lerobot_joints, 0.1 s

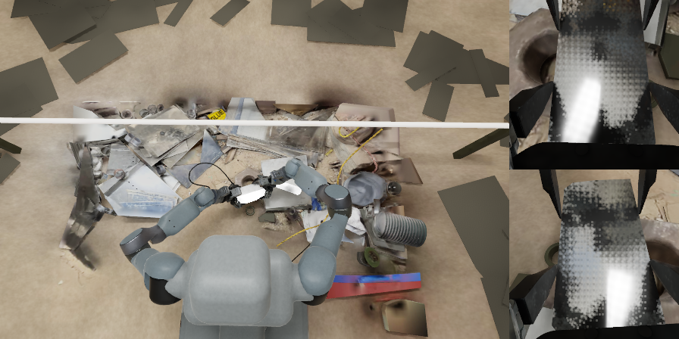R joints -5 64 -75 49 35 23 -53, 421 -37 110, -24 67 -70, 94 34 0, 97. L joints 44 -51 26 -85 -15 22 29, 398 26 110, 22 -60 -77, -94 -34 0, 97. Camera 62 -46 1572, 32 1 -95, 1 -100 -1
{"right_j1.pos": -5.4, "right_j2.pos": 63.9, "right_j3.pos": -75.2, "right_j4.pos": 48.8, "right_j5.pos": 34.7, "right_j6.pos": 23.3, "right_j7.pos": -53.1, "right_grip.pos": 95, "left_j1.pos": 44.3, "left_j2.pos": -51.3, "left_j3.pos": 26.3, "left_j4.pos": -85.5, "left_j5.pos": -15.2, "left_j6.pos": 22.2, "left_j7.pos": 29.0, "left_grip.pos": 96}

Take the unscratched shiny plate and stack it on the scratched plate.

{"right_j1.pos": -5.4, "right_j2.pos": 63.8, "right_j3.pos": -75.2, "right_j4.pos": 49.0, "right_j5.pos": 34.7, "right_j6.pos": 23.2, "right_j7.pos": -53.1, "right_grip.pos": 55, "left_j1.pos": 44.3, "left_j2.pos": -51.3, "left_j3.pos": 26.3, "left_j4.pos": -85.5, "left_j5.pos": -15.2, "left_j6.pos": 22.2, "left_j7.pos": 29.1, "left_grip.pos": 55}
